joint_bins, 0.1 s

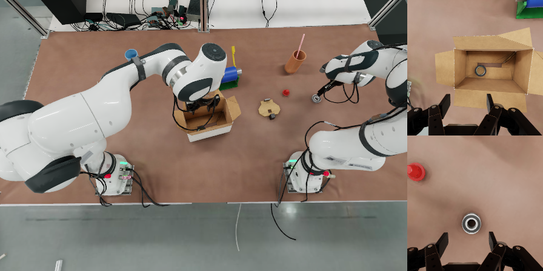R joints -20 1 -1 -149 0 150 -52, 408 -685 90, 0 0 -100, 52 -85 0, 74. L joints 35 -19 -97 -109 -17 102 -70, 200 30 299, -3 14 -99, 26 -96 -14, 68. Camera -151 9 1051, 30 1 -95, -1 -100 -1

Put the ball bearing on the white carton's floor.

128 134 128 128 128 133 128 212 128 128 128 128 128 128 128 196
